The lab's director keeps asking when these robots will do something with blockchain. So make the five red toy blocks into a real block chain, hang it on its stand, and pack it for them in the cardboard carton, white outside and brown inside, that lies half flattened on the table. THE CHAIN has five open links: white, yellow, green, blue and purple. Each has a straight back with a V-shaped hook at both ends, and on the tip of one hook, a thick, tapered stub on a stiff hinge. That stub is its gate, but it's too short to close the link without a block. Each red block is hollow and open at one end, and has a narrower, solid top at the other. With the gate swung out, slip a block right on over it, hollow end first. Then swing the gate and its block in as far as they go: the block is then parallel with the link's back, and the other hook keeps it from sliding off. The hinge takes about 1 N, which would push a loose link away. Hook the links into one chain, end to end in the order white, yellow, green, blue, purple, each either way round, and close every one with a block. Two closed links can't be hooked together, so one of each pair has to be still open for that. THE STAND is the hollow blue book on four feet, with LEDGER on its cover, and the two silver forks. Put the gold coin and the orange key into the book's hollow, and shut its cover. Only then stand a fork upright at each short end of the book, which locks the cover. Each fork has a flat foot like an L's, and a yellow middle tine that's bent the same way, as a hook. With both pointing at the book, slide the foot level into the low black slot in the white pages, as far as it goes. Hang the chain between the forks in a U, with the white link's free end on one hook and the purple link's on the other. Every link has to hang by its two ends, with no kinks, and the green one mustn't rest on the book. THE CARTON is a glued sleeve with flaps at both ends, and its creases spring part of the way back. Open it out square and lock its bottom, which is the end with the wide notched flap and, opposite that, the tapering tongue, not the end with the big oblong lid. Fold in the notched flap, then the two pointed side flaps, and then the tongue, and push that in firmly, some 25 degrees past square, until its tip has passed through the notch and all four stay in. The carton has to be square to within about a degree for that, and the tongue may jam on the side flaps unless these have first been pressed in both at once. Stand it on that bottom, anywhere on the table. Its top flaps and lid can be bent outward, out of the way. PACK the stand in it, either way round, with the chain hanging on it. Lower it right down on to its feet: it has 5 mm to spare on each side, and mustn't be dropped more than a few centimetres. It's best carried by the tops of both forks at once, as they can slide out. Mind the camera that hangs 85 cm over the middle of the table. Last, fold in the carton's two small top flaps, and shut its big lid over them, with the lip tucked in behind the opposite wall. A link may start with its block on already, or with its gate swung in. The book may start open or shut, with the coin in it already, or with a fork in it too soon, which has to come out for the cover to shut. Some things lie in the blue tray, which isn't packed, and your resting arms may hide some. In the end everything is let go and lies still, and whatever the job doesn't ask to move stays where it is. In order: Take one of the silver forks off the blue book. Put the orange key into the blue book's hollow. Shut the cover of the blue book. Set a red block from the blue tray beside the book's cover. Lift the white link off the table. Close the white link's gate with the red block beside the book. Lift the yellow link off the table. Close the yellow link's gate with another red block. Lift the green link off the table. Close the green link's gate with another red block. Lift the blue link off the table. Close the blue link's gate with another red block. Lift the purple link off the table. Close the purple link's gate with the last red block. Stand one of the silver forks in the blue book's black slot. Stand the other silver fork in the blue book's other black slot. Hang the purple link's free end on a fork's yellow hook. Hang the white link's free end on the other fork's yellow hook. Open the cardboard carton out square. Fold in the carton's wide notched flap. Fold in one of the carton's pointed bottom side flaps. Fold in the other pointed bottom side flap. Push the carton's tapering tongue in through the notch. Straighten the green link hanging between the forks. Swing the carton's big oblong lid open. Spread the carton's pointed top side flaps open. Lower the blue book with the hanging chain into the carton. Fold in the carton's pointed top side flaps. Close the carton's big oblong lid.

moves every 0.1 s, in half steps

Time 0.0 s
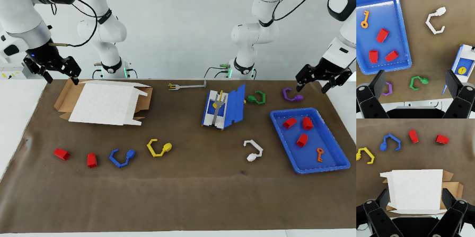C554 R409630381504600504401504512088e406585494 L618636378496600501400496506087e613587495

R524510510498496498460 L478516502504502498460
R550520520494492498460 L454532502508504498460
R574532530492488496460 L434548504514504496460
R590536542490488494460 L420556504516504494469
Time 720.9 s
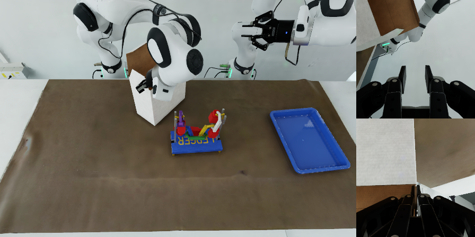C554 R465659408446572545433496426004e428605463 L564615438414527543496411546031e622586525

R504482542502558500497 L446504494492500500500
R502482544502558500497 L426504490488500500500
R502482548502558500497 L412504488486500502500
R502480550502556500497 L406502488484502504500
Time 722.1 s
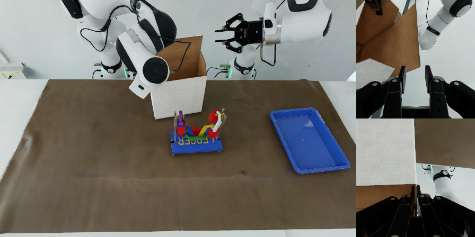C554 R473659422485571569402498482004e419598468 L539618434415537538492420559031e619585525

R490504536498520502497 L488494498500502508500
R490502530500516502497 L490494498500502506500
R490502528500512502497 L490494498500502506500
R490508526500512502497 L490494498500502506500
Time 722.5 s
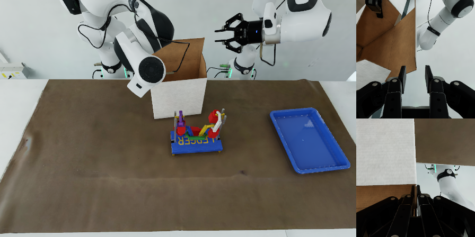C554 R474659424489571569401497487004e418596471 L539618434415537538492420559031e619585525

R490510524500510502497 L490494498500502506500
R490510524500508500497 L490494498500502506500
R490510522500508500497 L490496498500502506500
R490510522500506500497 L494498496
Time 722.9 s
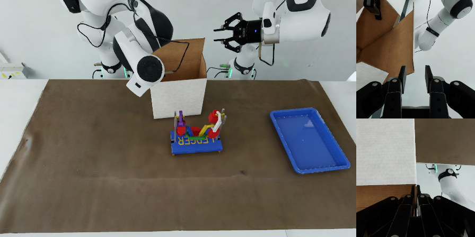C554 R474659424490572569401497488004e418596472 L538617435415536538493420560031e619585525

R490510520500506502497 L498500496
R490510520 L500500494
R490510520 L502500494
R490510520 L502500494
R490510520 L500500494
R490510520 L500500494
R490510520 L500500496
R490510520 L500502494
R490510520 L500502494
R490510520 L502502494
R490510520 L502500494
R490510520 L502500494
R490510520 L500500496
R490510520 L500500496
R490510520 L500500496
R490510520 L500500496
R490510520 L502500494
R490510520 L502502494
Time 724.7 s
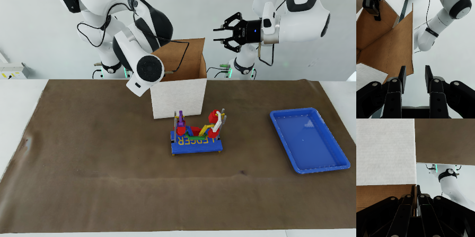C554 R474659424490572569401497488004e418595472 L538617435414535538494420560031e620585525

R490510520 L500502496
R490510520 L500502496
R490510520 L500502496
R490510520 L500502496
R490510520 L500502496
R490510520 L500502496
R490510520 L500502496
R490510520 L500502496
R490510520 L498502496
R490510520
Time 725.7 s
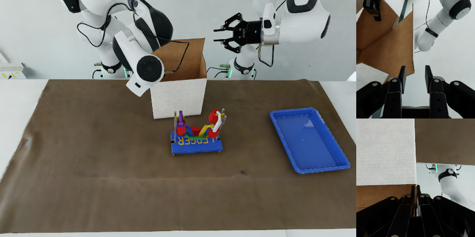C554 R474659424490572569401497488004e418595472 L538617434414534538494420559031e620585525

R490510520
R490510520
R490510520
R490510520
R494510514 L490502502
R496510508 L478506504500498500500
R496510508 L464514506
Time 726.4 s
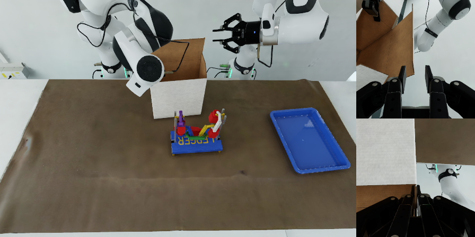C554 R474659424490572569401497488004e418595472 L536617434414534538495420559031e620585524

R496510508 L454520510500496500500
R496510508 L464520510
R496510508 L466520512
R496510508 L472518512
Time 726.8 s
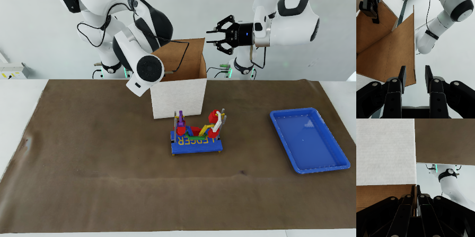C554 R474659424490572569401497488004e418595472 L531620435414533538495419559031e619585524

R496510508 L476514512
R496510508 L476514514
R496510508 L478512514
R496510508 L480512514
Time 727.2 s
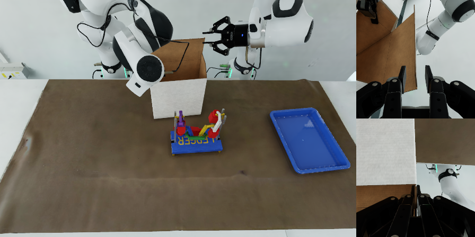C554 R474659424490572569401497488004e418595472 L528621436414533538495419559031e619585524

R496510508 L484510512
R496510508 L484510514
R496510508 L484510514
R496510508 L484508514
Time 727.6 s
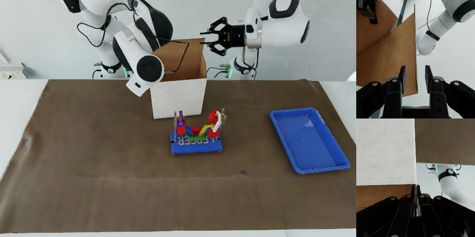C554 R474659424490572569401497488004e418595472 L525622437414533538495419558031e619585524

R496510508 L490506512
R496510508 L494504510
R496510508 L498504508
R496510508 L498504508
R496510508 L498504508
R496510508 L498504508
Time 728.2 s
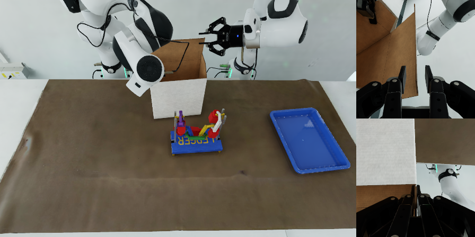C554 R474659424490572569401497488004e418595472 L525622437414533538495419559031e619585524

R496510508 L498504508
R496510508 L498502510
R496510508 L502500510
R496510508 L504498508
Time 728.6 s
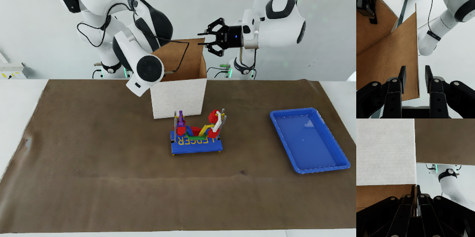C554 R474659424490572569401497488004e418595472 L524623437414534538494419559031e619585525

R496510508 L506496506
R496510508 L506496506
R496510508 L506496506
R496510508 L506496506
R496510508 L506496506
R496510508 L506496506
R496510508 L506496506
R496510508 L506498504
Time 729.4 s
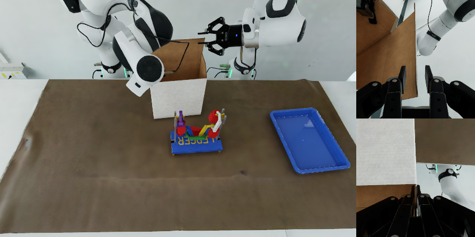C554 R474659424490572569401497488004e418595472 L524623438414534537494420559031e619585526

R496510508 L504498502
R496510508
R496510508
R496510508
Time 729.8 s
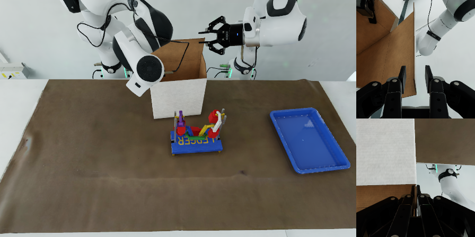C554 R474659424490572569401497488004e418595472 L524623439413534537494420560031e619586527

R496510508
R496510508
R496510508
R496510508 L498502496
R496510508 L498502494
R496510508 L498502494502498498468
R496510508 L498502494502498498468
R496510508 L498502496502500498470
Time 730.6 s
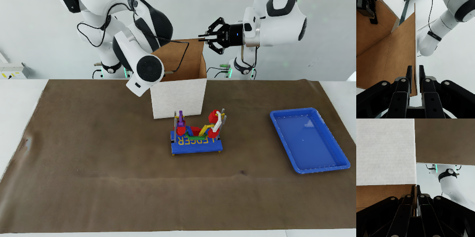C554 R474659424490572569401497488004e418595472 L524623438413534536494420560008e619586527

R496510508 L498502498502500498486
R496510508
R496510508
R496510508
R496510508
R496510508
R496510508
R496510508
R496510508
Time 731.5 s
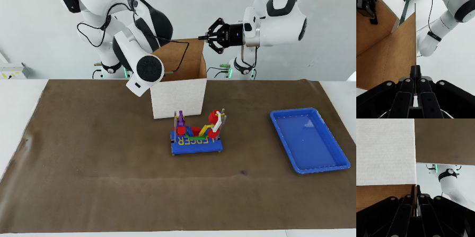C554 R474659424490572569401497488004e418595472 L524623438413534536494420560003e619586527

R496510510
R496510510
R496510510
R496510510
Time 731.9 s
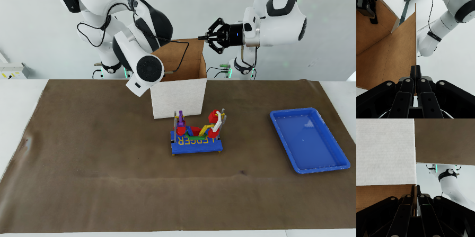C554 R473659424490572569401497489004e418595472 L524623438413534536493420559003e619586527

R496510510
R496510510
R496510510
R496510510
R496510510
R496510510
R496510510
R496510510
R496510510
R496510510
R496510510
R496510510
R496510510
R496510510 L500504510504500502497
R496510510 L498504520506500502497
R496510510 L496504536512500502497
R496510510 L496506552514500502497
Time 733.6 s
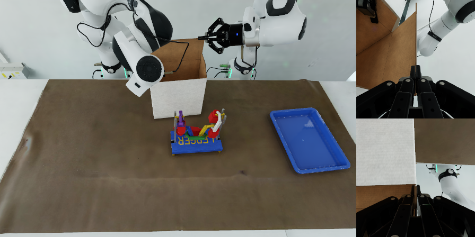C554 R473659424490572569401497489004e418595472 L524622438414535537492419558003e619586527

R496510510 L494510568518502504496
R496510510 L494514582520502506496
R496510510 L492520590520500508496
R496510510 L492524590518500508497
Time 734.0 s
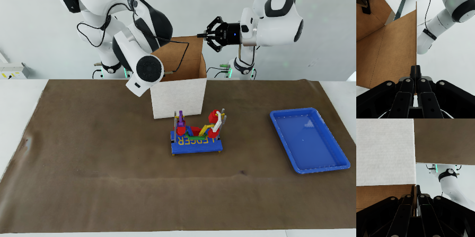C554 R473659424490572569401497489004e418595472 L523623444414531540493414550003e619586529

R496510510 L494524578514498506497
R496510510 L494528570512498506497
R496510510 L494528560510498506497
R496510510 L496526554510498506497
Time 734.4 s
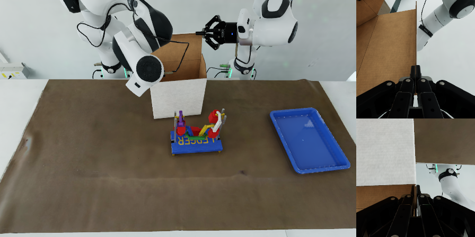C554 R473659424490572569401497489004e418595472 L523625451414528543494411546003e621587533

R496510510 L496526548508498506497
R496510510 L496524542508496506497
R496510510 L496522540508496506497
R498510510 L496522538508494504497
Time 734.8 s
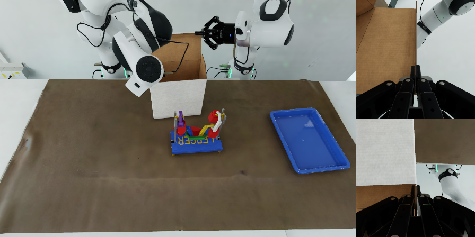C554 R473660424490572569401497489004e418595472 L522627454414526544494410542003e622587534

R498510510 L496520534506494504497
R498510512 L496516528504494504497
R498510512 L498510522502494504497
R498510512 L498508518502494506496
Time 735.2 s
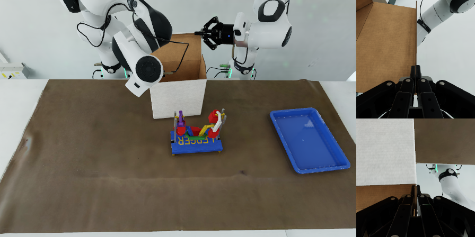C554 R473660424490572569401497490004e418595472 L522628456415526545494409541003e622588535

R498510512 L498506516502494506497
R498510512 L498506516502494506497
R498508512 L498504514502494506497
R498508512 L498504514502494506497
R498508512 L498504514500494506497
R498508512 L498504514500494506497
R498508512 L498504514500494506497
R498508512 L498504514500494506497
R498508512 L498504514500494506497
R498508512 L498504514500494506497
R498508512 L498504514500494506497
R498508512 L498504514500494506533
R498508512 L498504514500494506533
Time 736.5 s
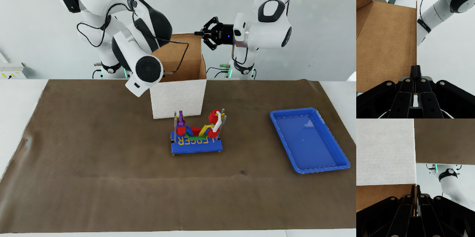C554 R473660424490572569401497490004e418595472 L522629456415525545494409541003e622588535

R498508512 L498504514500494506532
R498508512 L500496512500494506519
R498508512 L502488510500494508506
R498508512 L504486508498494508500
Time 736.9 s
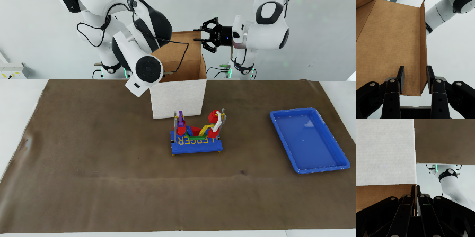C554 R473660424490572569401497490004e418595472 L522631457414525545494408539036e622588536

R498508512 L504486508498496506500
R498508512 L504486508498496506500
R498508512 L504486508498496506500
R498508512 L504486508498496506500
R498508512 L504486508498496506500
R498508512 L504486508498498506500
R498508512 L504486508498498506500
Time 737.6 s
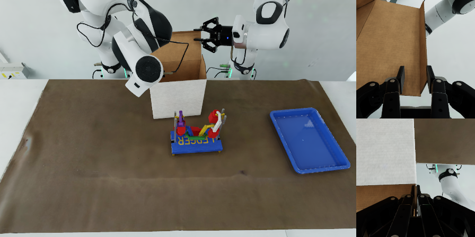C554 R473660424490572569401497490004e418595472 L522631457414525544494408539036e622588537

R498508512 L504486506498498506500
R498508512 L516484498
R498508512 L530480492
R498508512 L550472482
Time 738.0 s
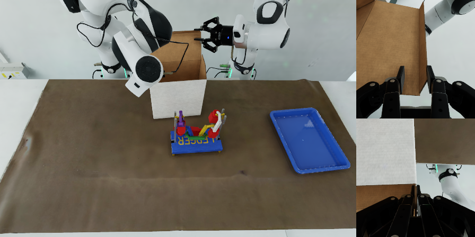C554 R473660424490572569401497490004e418595472 L522630457413524543494408539035e623588537

R498508512 L568466474
R498508512 L584458470496502502500
R498508512 L594450464494502498500
R498508512 L580450460486504494464
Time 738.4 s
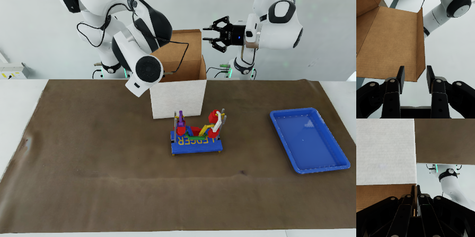C554 R473660424490572569401497490004e418595472 L532626452412524541494409540035e624588537

R498508512 L564454460480506488464
R498508512 L536466464472508482465
R498508512 L516478466466508478482
R498508512 L500490464460510476500
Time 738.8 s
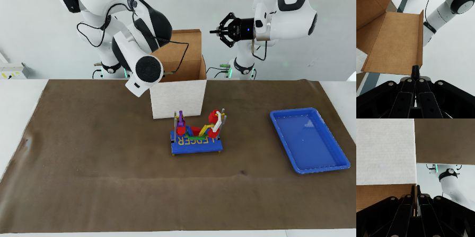C554 R473660424490572569401497490004e418595472 L536622448415536538488416552000e624588537

R498508512 L488500462456510472500
R498508512 L482506458454512470500
R498508512 L480506456454512470500
R498508512 L480506454454514470500
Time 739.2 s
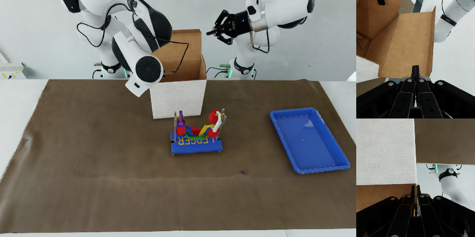C554 R473660424490572569401497490004e418595472 L533623445423555531479432570000e622588537

R498508512 L480508452456516470500
R498508512502502500526 L480508450458518468500
R498508512502502500526 L480508448460520468500
R498508512502502500526 L478508446462520466500
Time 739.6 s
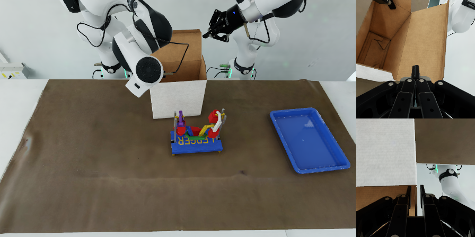C554 R473661424490572569401496490023e418595472 L529624441434572521475452584000e619588537

R498504510502502500513 L478508446462522466500
R498480508 L476508446464522466500
R498458504 L476506446466524466500
R498438500 L478506446468524464500
